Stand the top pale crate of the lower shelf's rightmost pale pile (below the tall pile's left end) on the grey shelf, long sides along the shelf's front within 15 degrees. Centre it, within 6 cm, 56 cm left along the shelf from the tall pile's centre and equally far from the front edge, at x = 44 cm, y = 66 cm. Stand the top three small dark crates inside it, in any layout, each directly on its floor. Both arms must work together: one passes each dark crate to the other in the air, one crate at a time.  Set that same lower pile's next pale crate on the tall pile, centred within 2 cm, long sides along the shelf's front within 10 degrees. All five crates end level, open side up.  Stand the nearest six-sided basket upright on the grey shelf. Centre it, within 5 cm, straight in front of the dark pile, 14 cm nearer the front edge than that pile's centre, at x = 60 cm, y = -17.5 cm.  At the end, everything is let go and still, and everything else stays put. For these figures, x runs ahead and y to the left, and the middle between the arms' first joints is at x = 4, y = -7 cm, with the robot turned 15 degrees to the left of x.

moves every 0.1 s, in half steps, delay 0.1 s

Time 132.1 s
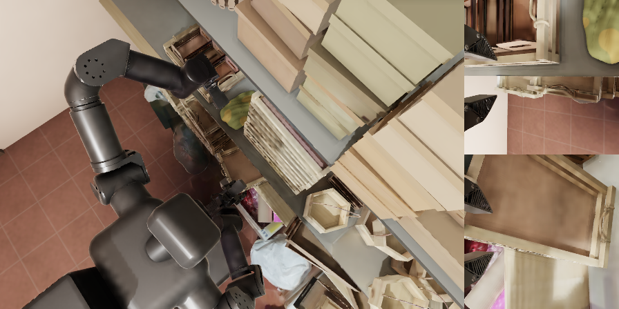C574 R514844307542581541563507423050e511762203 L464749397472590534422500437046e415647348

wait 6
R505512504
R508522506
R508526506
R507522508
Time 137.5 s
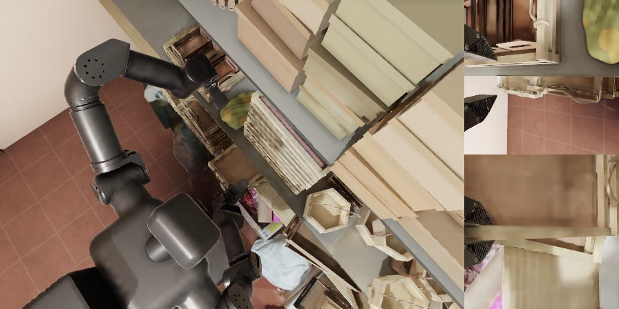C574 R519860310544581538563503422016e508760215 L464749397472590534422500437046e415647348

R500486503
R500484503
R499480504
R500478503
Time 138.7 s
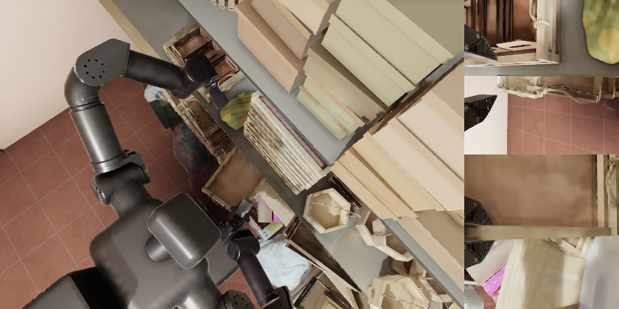C574 R521837283532581549583501444016e535749182 L464749397472590534422500437046e415647348

R500442437500470500490
R500446447500470500490
R500450463500468497490
R498452473500468497490
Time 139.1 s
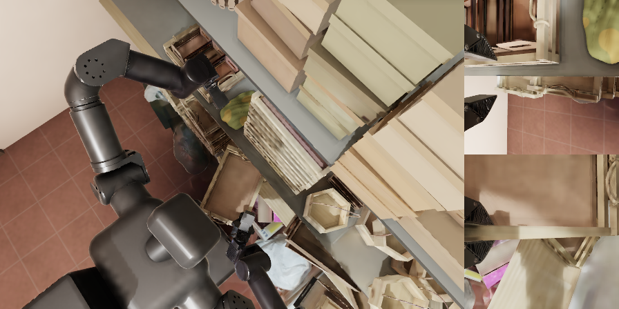C574 R520827271521581554593501463016e544736169 L464749397472590534422500437046e415647348

R497456490501468498490
R496460502501466498490
R496462509500464500490
R496462515500464500490
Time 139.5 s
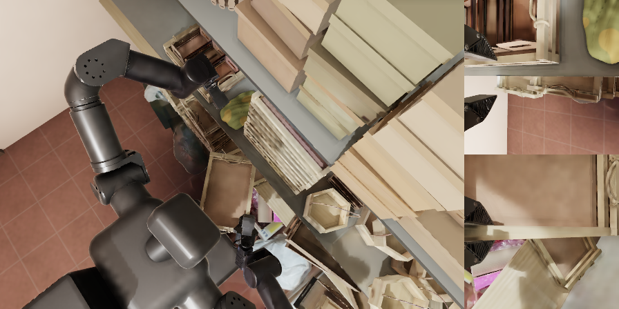C574 R518819269507581558599500487016e549726165 L464749397472590534422500437046e415647348

R498462519501466498490
R497462520501466498490
R496464519503464500490
R496464519503464500490
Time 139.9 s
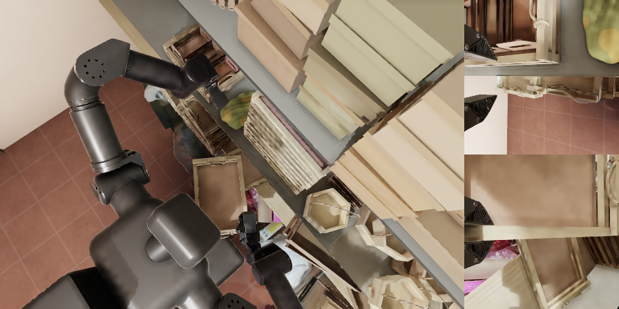C574 R517812271492581557599501514016e553721166 L464749397472590534422500437046e415647348

R500478510501480498490
R502490504
hold
R496500499
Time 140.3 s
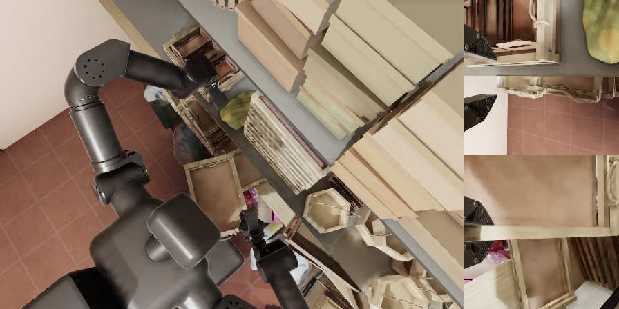C574 R517809273485581557597499526016e555718167 L464749397472590534422500437046e415647348

R496498499
R496498499
hold
hold
hold
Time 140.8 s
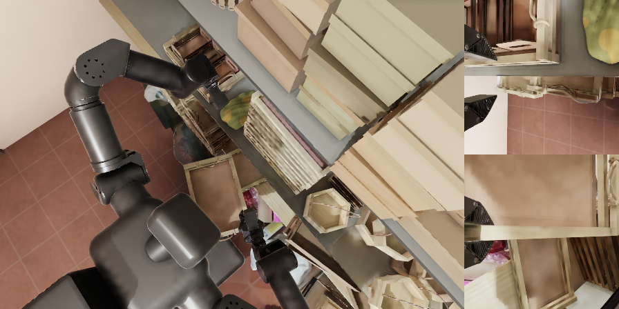C574 R516809273485581557597500526016e555718167 L464749397472590534422500437046e414647348

L498500503500502500500e497500500
L491502508505508504500e496500499
L485504516510516507500e494498498
L481508518512524511500e490498497
L477508520515530514500e488498496
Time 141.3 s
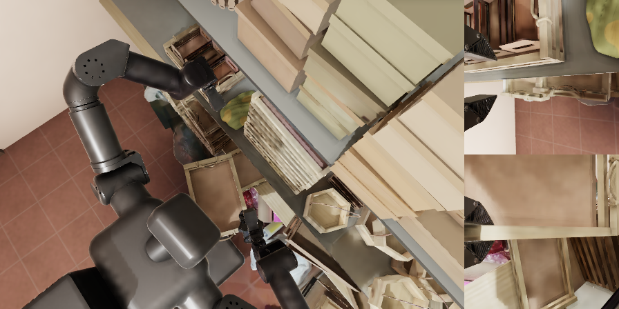C574 R516809273485581557597500526016e555718167 L462749399472587541417500444046e413647348

L477512518516536515500e485496496
L480516510515540516500e482496494
L486518499512544517500e482496494
L491520486511548516500e479496492
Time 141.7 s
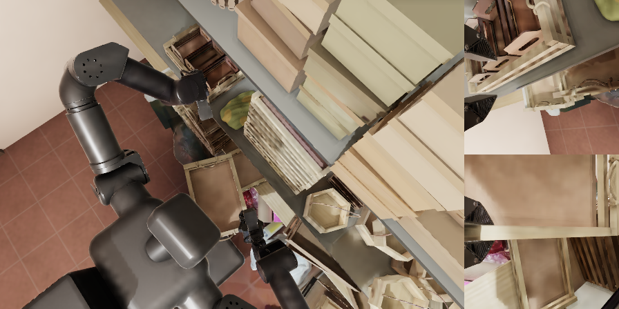C574 R516809273485581557597500526016e555718167 L459751403477578558405496469046e411647347

L495524474509548514500e478496493
L500526460506548512500e479496492
L504528448502548511500e479496492
L506526439498544509500e479496492
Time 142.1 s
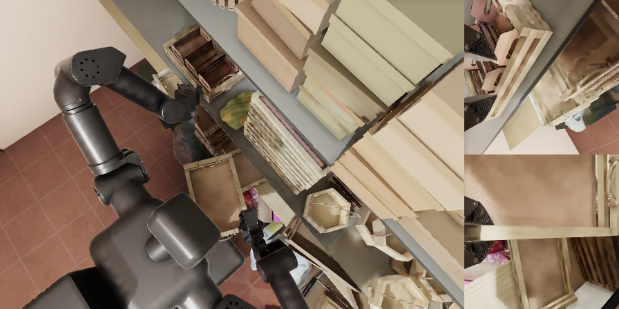C574 R516809273485581557597500526016e555718167 L460756398493573569401487504046e407646346

L507524438498540506500e480498493
L509520439499534504500e485498494
L507518445498528503500e488500496
L505514456496520502500e489498494
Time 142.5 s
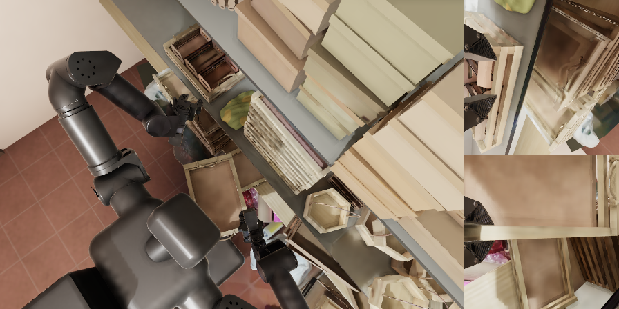C574 R516809273485581557597500526016e555718167 L462760386510573568407483531046e403646345

L500508473497512500500e492498497
L501502488e497498498
hold
hold
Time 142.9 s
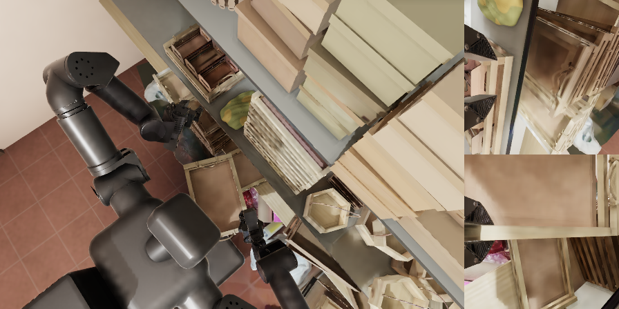C574 R516809273485581557597500526016e555718167 L463762381515574566409484539046e402646344

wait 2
L500498503e500502500
L501500506501502498500e493506502
L502504514504504495500e488512506
L501508518505504494500e481520508
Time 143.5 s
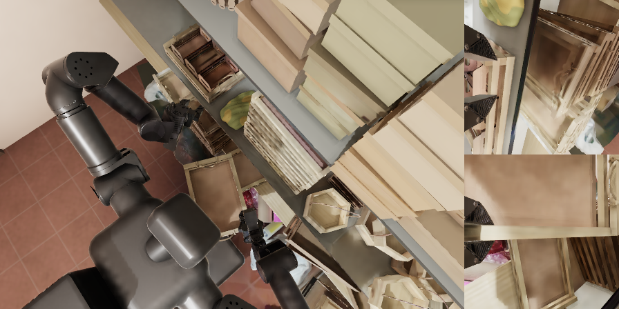C574 R516809273485581557597500526016e555718167 L463761382517573566410484540046e401646344

L499512522504506491500e476526509
L499516522506508489500e470532510
L497520520507510490500e467538510
L498526513506514489500e464542511
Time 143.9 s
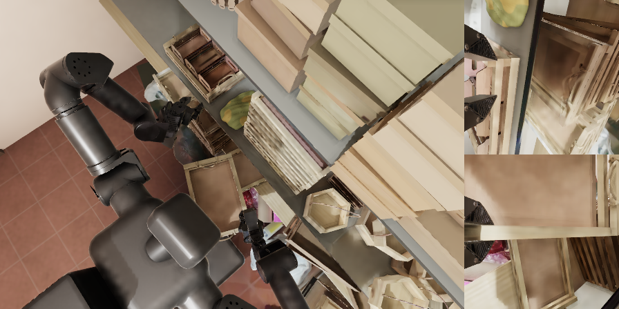C574 R516809273485581557597500526016e555718167 L464763386526568568412488545046e396651346

L495532506506516489500e461546508
L492536497507516490500e462550507
L493542482504520491500e462554507
L492550467502522491500e462556504
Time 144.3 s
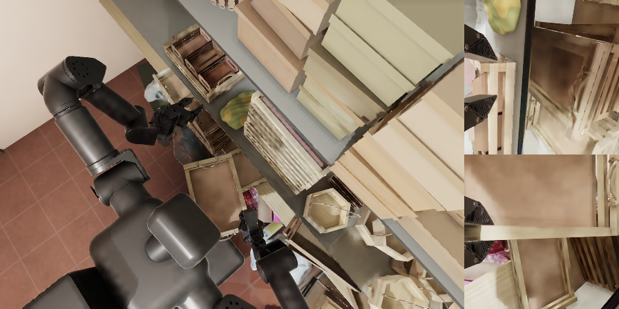C574 R516809273485581557597500526016e555718167 L465769385541562567418492557046e389660347

L492552454502524491500e463558502
L495556436500528493500e467560500
L495558424499530494500e468560499
L497554410498530493500e472560497
